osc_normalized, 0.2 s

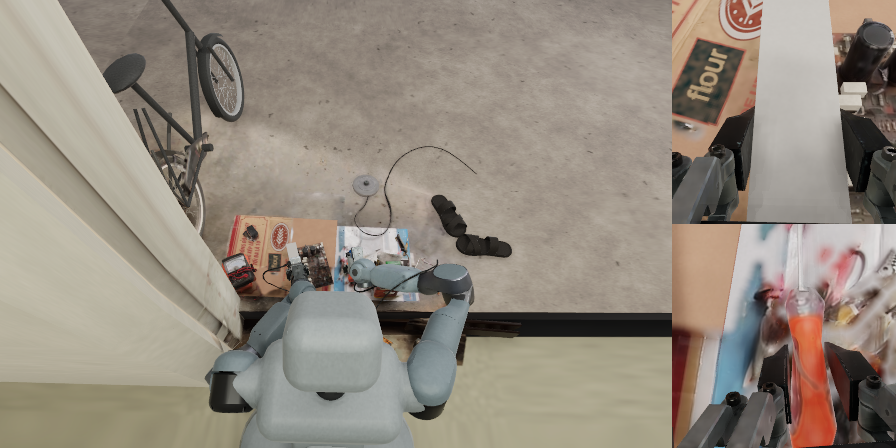R 571 -79 28, 46 11 -88, 17 -98 -4, 26. L 554 162 73, 72 20 -67, 27 -96 1, 45. Camera -119 9 1451, 54 -1 -84, 2 -100 3

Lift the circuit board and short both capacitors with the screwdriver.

[0.000, 0.000, 0.000, 0.000, 0.000, 0.000, 1.00, 0.003, -0.005, 0.005, 0.000, 0.000, 0.000, 1.00]
